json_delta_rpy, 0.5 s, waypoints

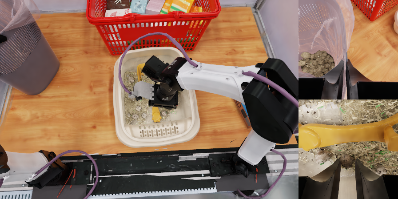R 228 -82 23, 1 16 -99, 99 -11 -1, 20. L 342 390 309, 74 -51 -43, -59 -80 -6, 6. Camera -34 5 717, 38 -2 -92, -5 -100 0

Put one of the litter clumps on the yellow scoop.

{"right": {"position": {"x": 5.0, "y": 0.0, "z": 41.4}, "rotation": {"roll": 0.0, "pitch": 0.0, "yaw": 0.4}, "grip": 0.00}, "left": {"position": {"x": -10.9, "y": -14.3, "z": -12.1}, "rotation": {"roll": 2.1, "pitch": -0.5, "yaw": 1.0}, "grip": 0.00}}
